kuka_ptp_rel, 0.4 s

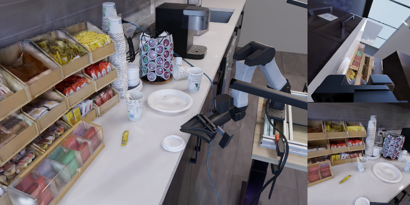R joints 51 132 45 79 -7 -110, 341 390 71, 53 84 -13, -22 28 94, 18. Camera 119 1219 681, 33 -80 -50, -92 -38 0

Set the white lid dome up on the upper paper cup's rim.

PTP_REL {A1 1.84, A2 -1.70, A3 -2.02, A4 -1.47, A5 2.12, A6 16.20}
GRIP(24.4)
